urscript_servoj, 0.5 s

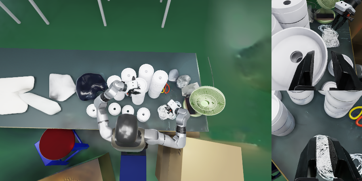R joints 14 -68 -41 -15 27 44 76, 216 -278 170, 45 49 -75, 72 -69 -2, 16. L joints -106 37 -31 9 -46 79 -60, 277 -63 349, 5 -82 -57, -100 -6 1, 25. Camera -19 -33 1155, 35 -1 -94, 2 -100 1
servoj([0.2437, -1.1953, -0.7099, -0.2649, 0.4717, 0.7713, 1.3273]) # right
rq_move(205) # right
servoj([-1.8430, 0.6410, -0.5336, 0.1497, -0.8041, 1.3790, -1.0472]) # left
rq_move(177) # left

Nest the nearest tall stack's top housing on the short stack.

rq_move(202) # right
servoj([-1.8119, 0.6426, -0.5182, 0.1137, -0.8175, 1.3762, -1.0330]) # left
rq_move(174) # left
